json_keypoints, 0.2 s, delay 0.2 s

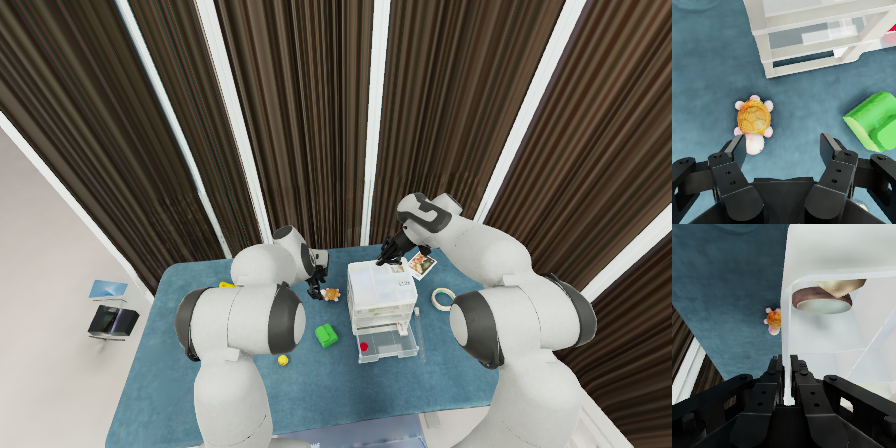R 591 -79 241, -7 62 -78, -99 -12 0, 5. L 559 137 116, -3 -32 -95, -100 7 0, 66. Camera -70 67 1103, 70 1 -71, -1 -100 -2
{"right": {"points": [599.5, -153.2, 334.8, 603.4, -77.3, 241.1, 578.6, -80.2, 241.0]}, "left": {"points": [562.6, 175.3, 229.5, 516.5, 139.7, 116.1, 602.3, 133.8, 115.7]}}

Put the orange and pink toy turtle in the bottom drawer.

{"right": {"points": [596.1, -152.4, 327.7, 596.8, -77.7, 233.2, 576.9, -80.3, 233.2]}, "left": {"points": [598.4, 143.4, 199.2, 554.1, 116.5, 82.7, 640.1, 113.3, 82.5]}}
